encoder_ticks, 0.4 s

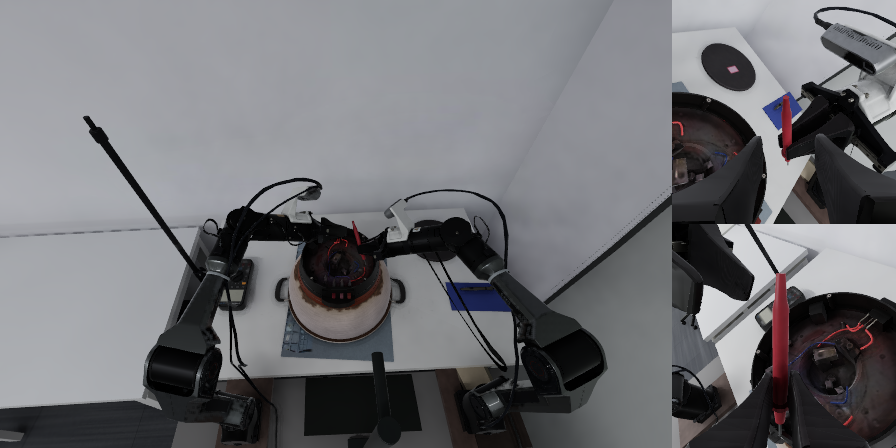R joints 20 84 -74 59 55 -45, 299 -23 306, 26 83 -50, 74 -50 -44, 9. L joints -13 86 -86 -62 67 26, 313 43 359, 25 -87 -42, -60 -48 64, 35. Camera -122 44 891, 65 0 -76, -3 -100 -2
2274,3004,1206,2715,2676,1536,9,1901,3025,1068,1343,2810,2345,35

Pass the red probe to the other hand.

2273,3004,1203,2741,2671,1533,0,1901,3025,1068,1343,2810,2345,34
